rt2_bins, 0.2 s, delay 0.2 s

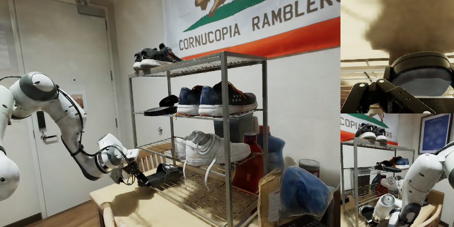R 639 172 45, 54 -15 -83, 19 98 -5, 81. Camera 84 -655 524, 68 73 -12, 73 -68 -7

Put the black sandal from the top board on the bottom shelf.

0 127 128 123 128 128 128 135
